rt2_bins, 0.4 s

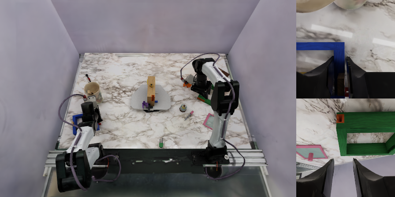R 364 -328 74, -14 -23 -96, 84 -54 1, 35. L 243 355 22, 69 18 -70, 24 -97 -1, 20. Camera -162 46 951, 50 -1 -87, -1 -100 1

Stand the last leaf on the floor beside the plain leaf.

0 128 128 128 128 128 128 144 127 129 140 128 128 128 255
